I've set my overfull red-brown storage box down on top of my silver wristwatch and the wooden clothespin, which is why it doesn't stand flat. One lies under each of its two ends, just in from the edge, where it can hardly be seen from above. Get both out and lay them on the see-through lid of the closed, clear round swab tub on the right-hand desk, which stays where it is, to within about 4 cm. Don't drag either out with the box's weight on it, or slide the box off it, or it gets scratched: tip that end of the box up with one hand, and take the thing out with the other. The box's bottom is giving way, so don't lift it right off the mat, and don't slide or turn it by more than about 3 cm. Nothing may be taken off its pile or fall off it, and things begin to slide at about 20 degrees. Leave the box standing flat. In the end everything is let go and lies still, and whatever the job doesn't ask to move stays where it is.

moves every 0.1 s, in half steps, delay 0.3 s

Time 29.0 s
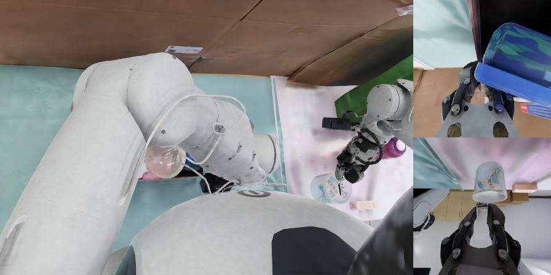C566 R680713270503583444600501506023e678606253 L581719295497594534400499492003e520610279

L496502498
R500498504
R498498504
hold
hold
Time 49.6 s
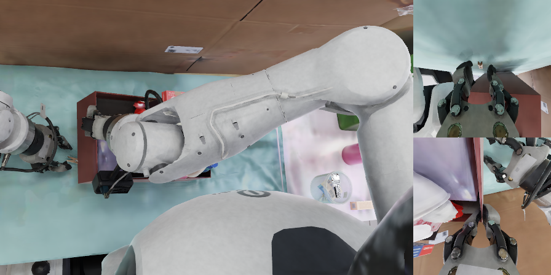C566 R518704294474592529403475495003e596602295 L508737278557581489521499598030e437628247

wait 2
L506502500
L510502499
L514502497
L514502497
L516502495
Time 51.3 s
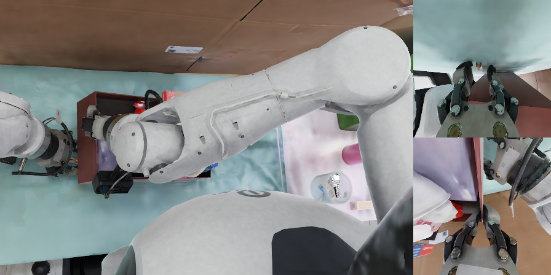C566 R518704294474592529403475495003e596602295 L514740277557581489521498598030e440631248

L500500500
L498498500
hold
hold
hold
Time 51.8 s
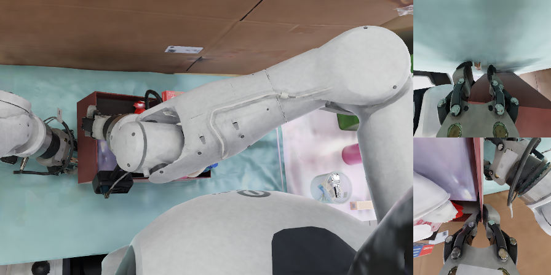C566 R518704294474592529403475495003e596602295 L515740277557581489521498598030e441631248

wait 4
L500500498500500498470
L500500498500500498470
L500500500500500500483
L500500500500500500492
L500500500500500500492
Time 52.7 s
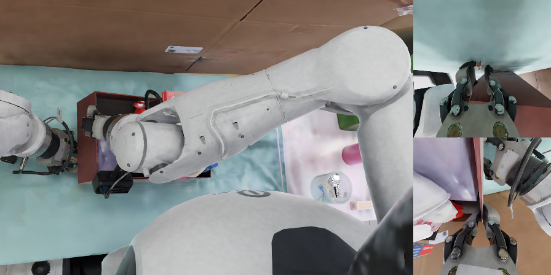C566 R518704294474592529403475495003e596602295 L515739277558581489521498598009e440631248

L500500500500500500492
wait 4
L486490503
L472480506
L451472511
L443470514
L451478515
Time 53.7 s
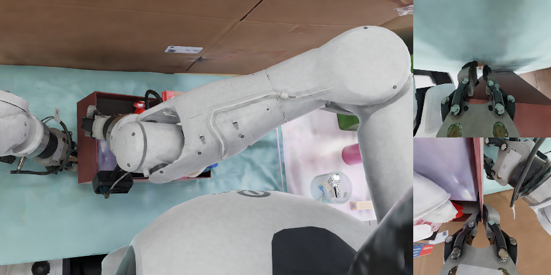C566 R518704294474592529403475495003e596602295 L512738277557581489521498598009e439629247

L451476513
L443472512
L445476514
R496508500 L455480513
R492514499500500496499 L455482513
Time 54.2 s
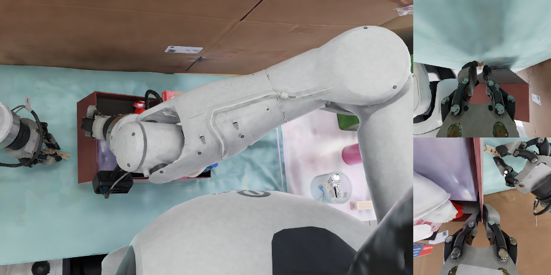C566 R518704294474592529403475495003e596602295 L498731280558581489521498598009e433623245

R488520499501500492499 L471490510
R486524499501502490499 L490496505
R486528499501502488499
R484532499501500488499
R482534497501498486499
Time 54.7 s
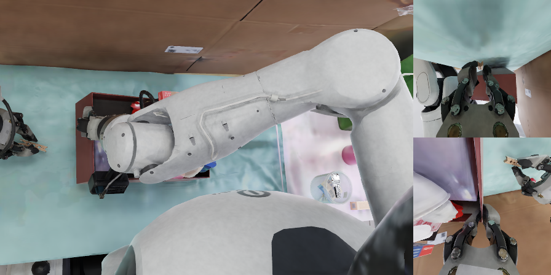C566 R516707294479593530402480495003e591604293 L490728282557581489521498598009e431619244

R484532497501500486499
R490520497501500492498
R492518497500500494498
R492520499500500494499
R492518499500500494499
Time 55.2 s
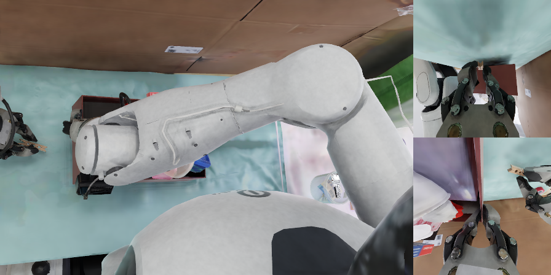C566 R513714294489595530401490495003e582609289 L490728282557581489521498598009e431619244

R494512500
R496510498500500496499
R496510498 Le501492510
R496512500500500496499 Le501492510
R496512500
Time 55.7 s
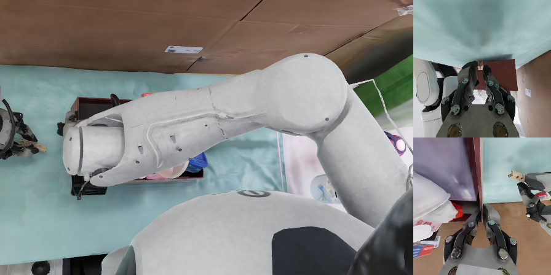C566 R511717294493595531400495495003e579611286 L490728282558581489521498598009e431618244

R496508498
R498506498500500498499
R496508498500500496499
R498506498
hold
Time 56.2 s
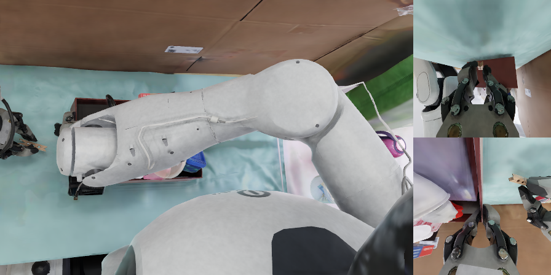C566 R511719294496595531400497495003e577613285 L490728282557581489521498598009e431618245

hold
hold
R498502498
R498504498
R498506498500500498499
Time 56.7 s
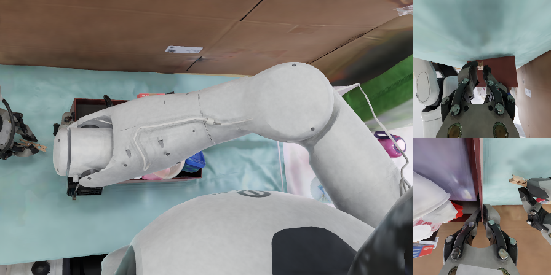C566 R510720294497595531400498495003e575614284 L490728282558581489521498598009e431617245

R498506498
R498504498
R498504500
R498506500500500498498
R498506500
R498504498
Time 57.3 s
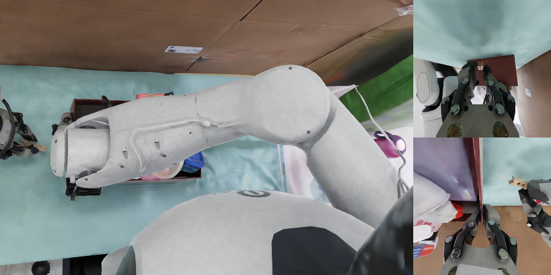C566 R510721294498595531400499495003e574614283 L490728282558581489521498598009e431617245

R498504498500500498498
R498506498
R500500500
hold
hold
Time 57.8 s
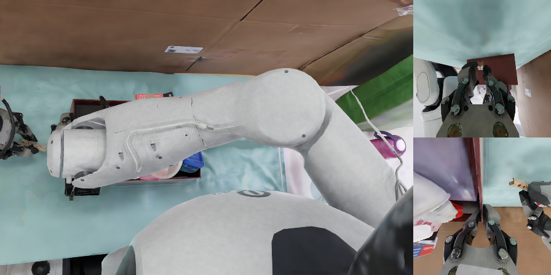C566 R510722294500595531400501495003e574615282 L490728282558581489521498598009e431617245

hold
hold
R500500500500500500515
R500500500500500500515
R500500500500500498511
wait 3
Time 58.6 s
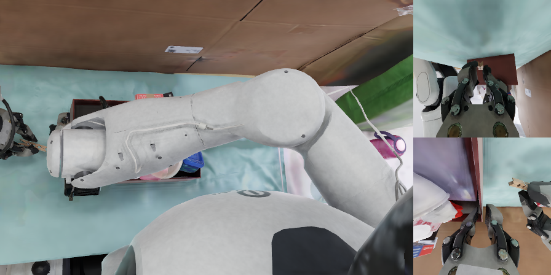C566 R510722294499595531400501495016e573615282 L490728282558581489521498598009e431617245

hold
R500478498
R498454496
R495438490494510504500
R497438480488520507500
R498456474483524509500
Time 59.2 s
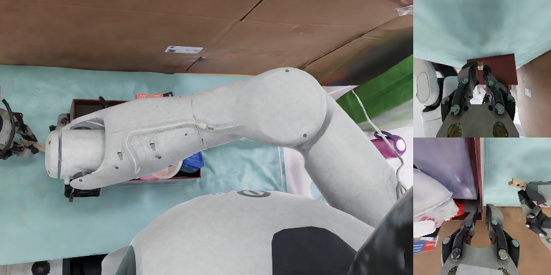C566 R510718293500595531400502495016e574613283 L490728282558581489521498598009e431617245

R500472472481528509500
R502478470480530507500
R502478470479530509500
R502478472479530509500
R502480470480528507500
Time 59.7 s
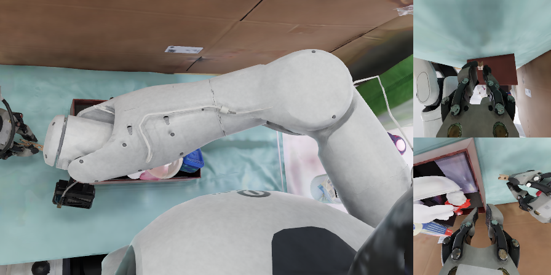C566 R510708285500599515402497519016e579608287 L490728282558581489521498598009e431617245

R500480470481528509500
R502480470479530509500
R504480470480530507500 L503500478500494500492e491488491
R502480470480530507500 L507498456500488500492e482484473
R514476467482526507500e547522511 L506498432498484500492
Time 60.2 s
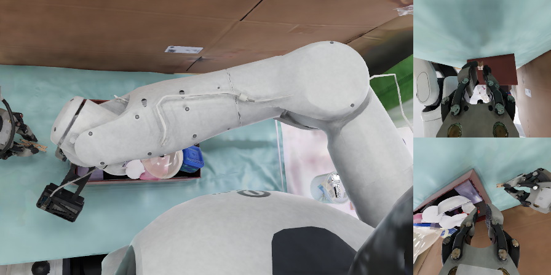C566 R511703276494600495411497546016e585609290 L490728282558581489521498598009e430617243

R526472470484524505500e557522514 L511496425498482500492
R524476467484520505500 L511496431498484500492
R536472474488512503500 L514496435498486500492
R552466477492510501500 L514498435496484500492
R557462482494510502500 L517498431496484500492
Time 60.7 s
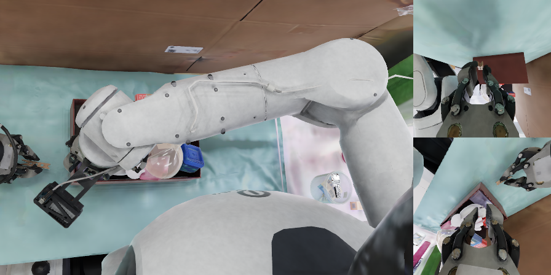C566 R515697269487597482424502566016e596611293 L493727269559581498507497600009e426613236

R537476488 L509500454498492500492
R539476492498502500500 L519500459498494500492
R551466489498502498500 L529502462500490500492
R559460490498504498500e560488502 L540502446496488500492
R536474496e538494500 L522502463498492500492
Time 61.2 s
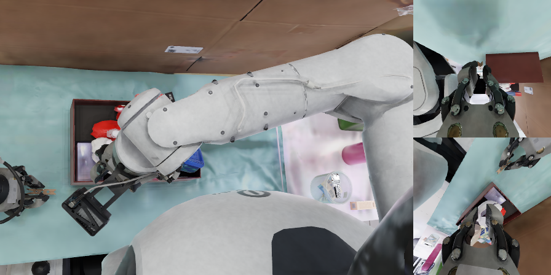C566 R527691264485596477429506570016e608608296 L496726258559581505496497600009e423612229

R534472496498504498500 L530504472e503516488
R548460495496504494500 L539508479498496500492
R556454498497504492500 L554506475498494498492
R534470502 L533502484
R532468504500504496500 L533504488
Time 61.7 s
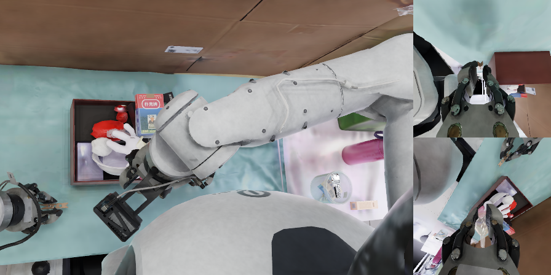C566 R539682261488596474431511572016e619604296 L505728249558581508489499599009e424614227

R546456503497506492500 L541510491
R552448507497506490500e532432494 L555508488498498500492
R532466508500502494500e514438495 L533504490
R542488507502510496500 L539504492
R562500498496522498500 L552512497
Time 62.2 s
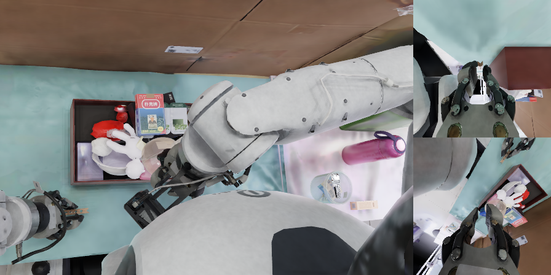C566 R551672260493595470436519574016e629597295 L516729247558581509486499599009e427621229

R556500498496518498500 L550508497
R532528494500516504500 L538508498e518530499
R521556491503520512500 L538512500e520534497
R523566481499520512500 L544510499
R522568477499520512500 L538510500
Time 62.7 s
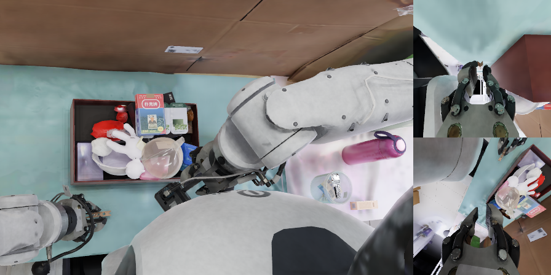C566 R561673261489595472446518582016e641593291 L527731246558581509486499599009e432628232

R517570481499520514500 L534512500
R520570477499520514500 L532514500
R519570479499522512500 L526514500
R520570475499520512500e550556447 L522514501
R519572479499520514500e548554443 L520516501
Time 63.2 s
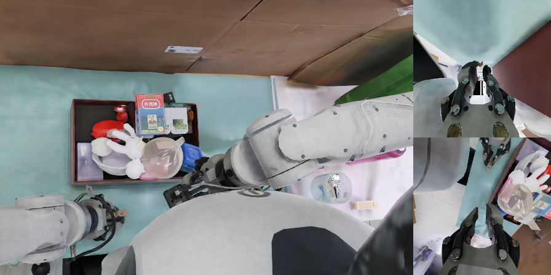C566 R565690259471593478460509591016e654604283 L537733246559580509486499599009e437635233

R519570479497520514500 L516514501
R519562483499518510500 L508512501
R515552485499514508500 L504510502
R513542487500512506500 L504510502
R510530493500510504500 L502508500
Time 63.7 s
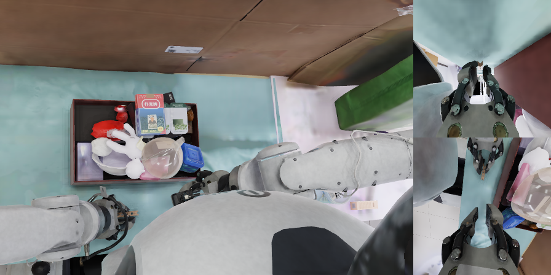C566 R568707255456589486475503597016e663615272 L542736246559580509486499599009e441640234

R509524493500506502500 L502508500
R508522495500506502500e509514481 L502508500
R506520494500506502500e509514479 L502506502
R504516496500504502500 L502506502
R504512498500504502500 L500506502
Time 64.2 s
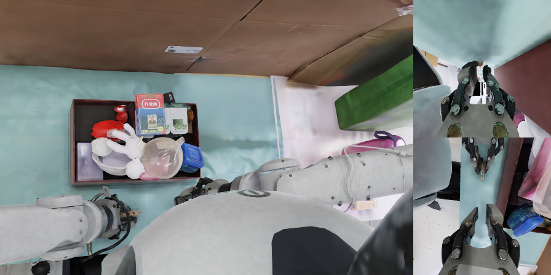C566 R570714253451586490482502598016e666618267 L543738246559581509486499599009e443641235

R504512500 L500504500
R504512498500504502500 L500504500
R504510498 L502504500
R506510498500502502500 L500504500
R504508500 L500504500
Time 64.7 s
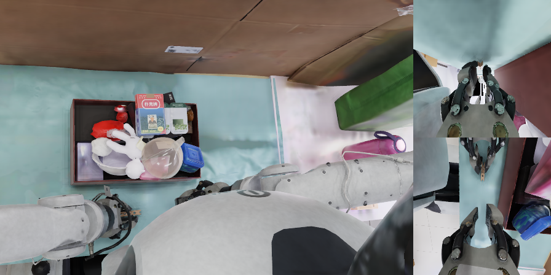C566 R570717253448585492486501599016e667620265 L544738246559581509486499599009e443642235

R504504498
hold
hold
hold
R502502500500500500512 L500502502500500500516
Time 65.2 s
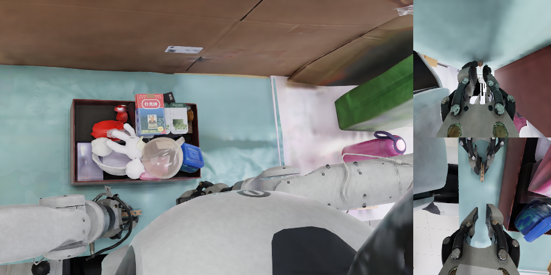C566 R571718253447585492487501599016e667621264 L544739246558581509486499599009e444642235

R500500500500500500512 L500502502500500500516
R500500500500500500507 L500502500500500500512
hold
R482514497 L484486497
R464528494500502500500 L466470496
R449536489 L448464499
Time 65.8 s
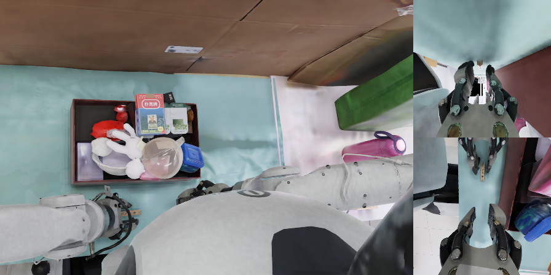C566 R571719253447585492487501599028e666622265 L544739247558581509486499599023e442641234

R443540488 L440464498
R447538489500502500500 L442468498
R448538491e454552503 L442470500
R447540489e452554497 L438470500
R447538491 L434474502e464448468
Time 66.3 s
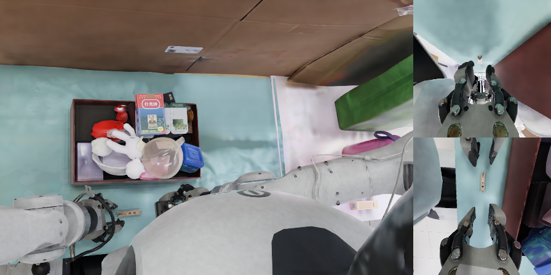C566 R560727251448585493489501599028e656631269 L532731246558581509486499599023e434632231

R462532494 L438474500e468452468
R476526496 L446476500
R484520501 L456482499
R486516501 L466484502
R490512501 L474488502
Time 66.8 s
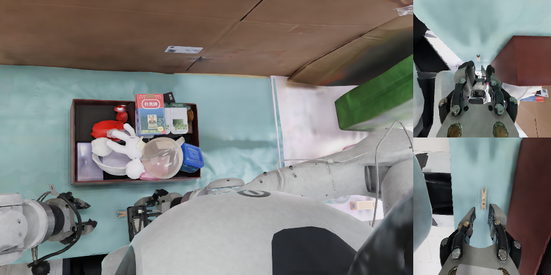C566 R550736248448585493489501599028e647641270 L517725246559581508486500599023e426620225

R494504502 L480490503
R496500502 L482490503
R496498502 L484490503
R496498502 L488492503
R496498502 L490494503
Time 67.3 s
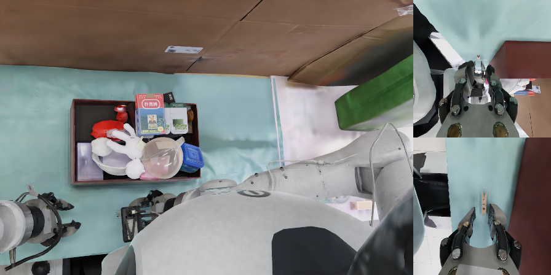C566 R549739248448585493489501599028e644643269 L510722245558581508486500599023e423614223

L492494503
L490494501
L490494501
L492496501
L498496502
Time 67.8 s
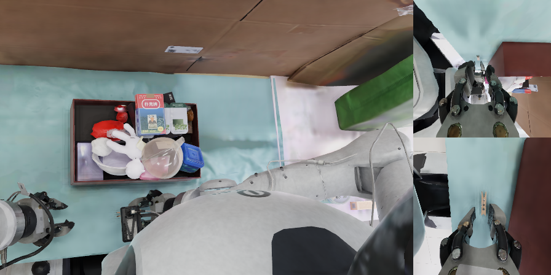C566 R548739248448585493489501599028e644643269 L507721246558581509486500599023e422612222

hold
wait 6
R500504502
R500508504
R502510502
R502508498
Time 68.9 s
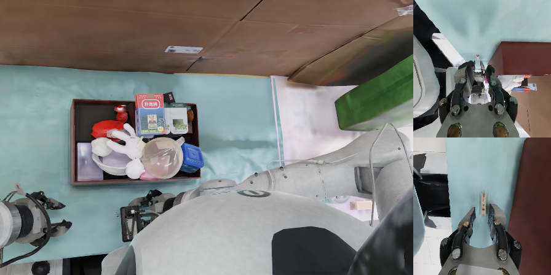C566 R548739249447585493489501599028e644643269 L507720246558581509486499599023e422610221

R500506498
R500506496
R500508496
R500508496
R502506496
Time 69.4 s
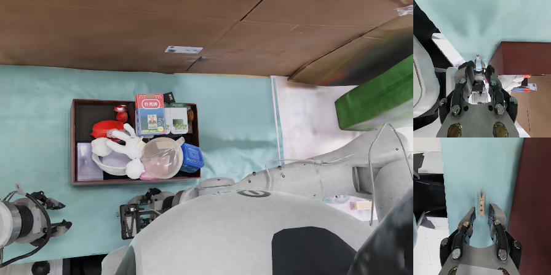C566 R548741250447585494489501599028e643644269 L506720246558581509486499599023e422610221

R500500500
hold
hold
hold
hold
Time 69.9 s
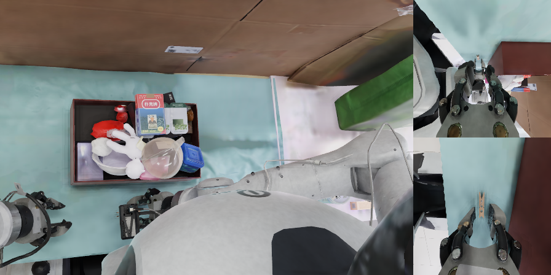C566 R548741249447585493489501599028e643644269 L506720246558581509486499599023e422610221

R500500500
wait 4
R500500500500500500473
R500500500500500500473
R500500500500500500486
R500500500500500500491
R500500500500500500491
R500500500500500500491
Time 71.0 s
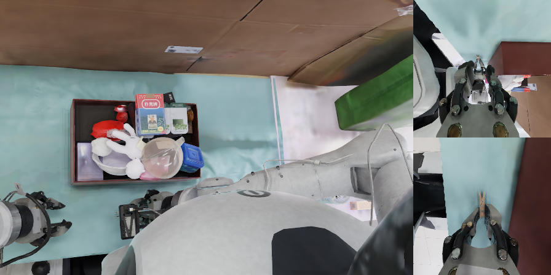C566 R548741249447585493489501599010e644643269 L506720246558581509486499599023e422610221

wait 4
R506476500
R510452501
R528436504500506502491
R546432507500512502491
R561448510500518500491
R565464510500520500491e575466453
R570474509500522500491e574466445
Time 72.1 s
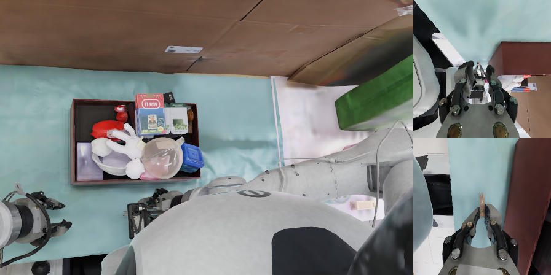C566 R554730250447585495493501600010e651638268 L506720246558581509486499599023e422610221

R546484503500516500491
R544482503500514500491
R556476504498518500491
R570474507498522500491
R546482507500514500492
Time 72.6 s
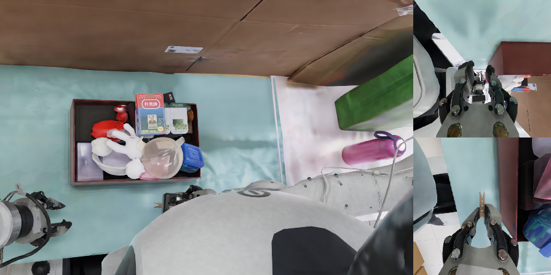C566 R568723253447585504509500600010e666629259 L506720246558581509486499599023e422610221

R548482507500514500492
R557474510502518502491e542452439
R572474509500522498492
R546484503498516498491
R544484505500514500491
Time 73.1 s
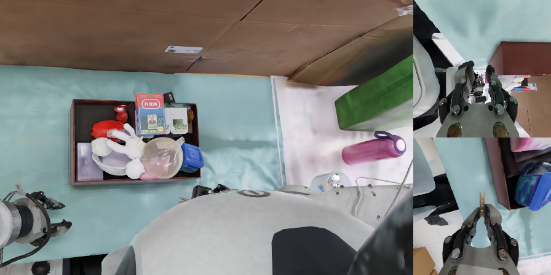C566 R582718255448584513524500597010e676618248 L506720246558581509486499599023e422610221

R558478506500518502492
R572478507498524500491
R548484505500516500492
R548486505500514500492
R560484506500520500491
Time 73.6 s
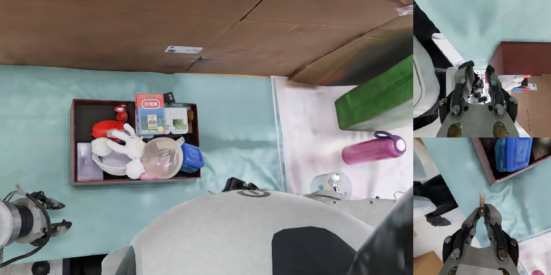C566 R597712257451584521540501592010e683606234 L506720246558581509486499599023e422610221

R573484511500524498492
R548488505500516498491
R550490507500516498492
R562490508500522500492
R578492509502524498492e494450476
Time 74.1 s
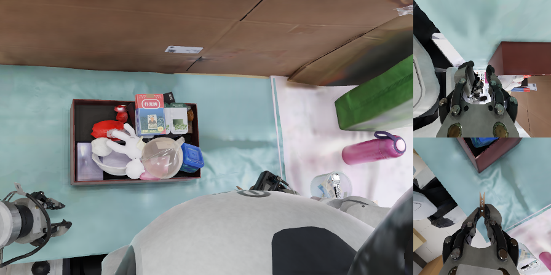C566 R611709258455585528554501584010e684594222 L506720246558581509486499599023e422610221

R552494505502516498492e495466492
R554500498498516498492
R566498502498522500492
R580500503500524498492
R552500503500516498492
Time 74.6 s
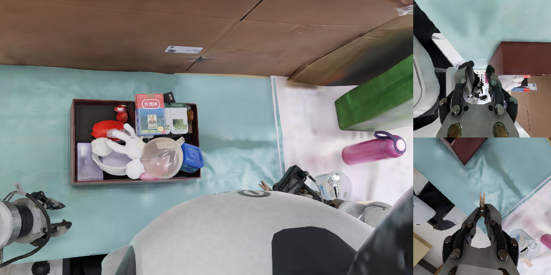C566 R624707260459584536567501574010e683586216 L506720246558581509486499599023e422610221

R554504502500516498492
R564504502500522500492
R580506501498526498492e496482500
R552504501500516500492e498488506
R552506497500514498492
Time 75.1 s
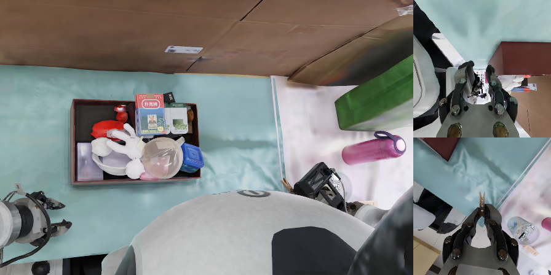C566 R641708261467584542580501560010e682581212 L506720246558581509486499599023e422610221

R564508498500522500492
R576510499498524498492
R552506499500516498492
R550506501500516498492
R564508502500522500492
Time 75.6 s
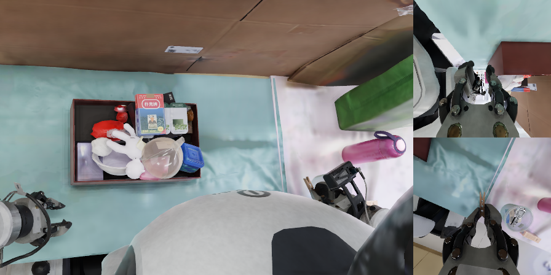C566 R656709261475585547590502544010e681579212 L506720246558581509486499599023e422610221

R576508503500524500492
R550506499500516498492e501500512
R548506501500514498492e503500514
R552508497498516500492
R558506500500518498492
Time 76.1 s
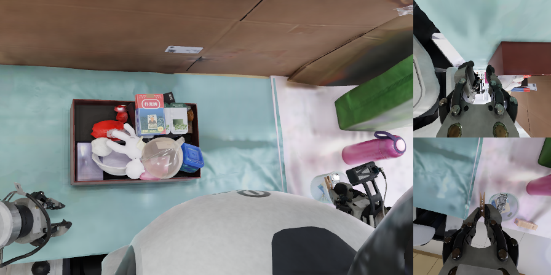C566 R671711262485584551596501528010e681580211 L506720246558581509486499599023e422610221

R544506501500514500492
R530504500500510500492
R526504502500508500492
R520504501500508500492
R520502499500506500492
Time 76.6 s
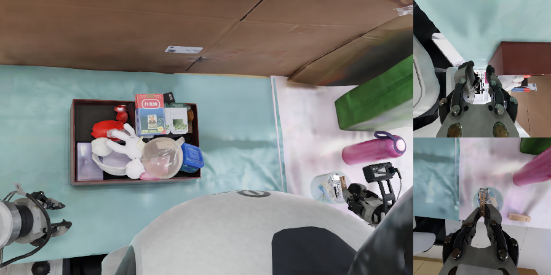C566 R682712262491585552599501515010e681580213 L506720246558581509486499599023e422610221

R516502499500504500492
R514502499
R510502501500504500492
R510502499
R510502499500504500492
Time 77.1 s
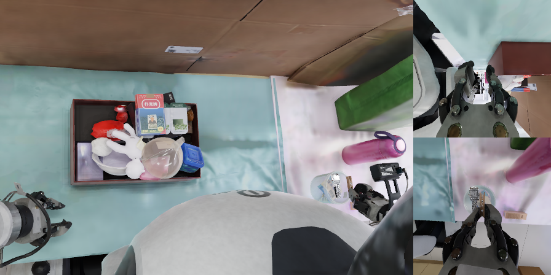C566 R687713262493585553599501510010e682581213 L506720246558581509486499599023e422610221

R510502499
R506500500
hold
hold
hold
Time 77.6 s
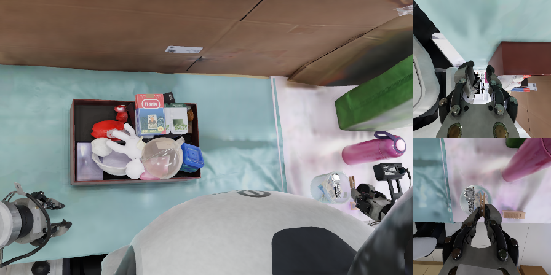C566 R689713262495585553600501507010e682582213 L506720246558581509486499599023e422610221

hold
R500504500
R500508500
R500510500
R500510500
R500508500
R500508500
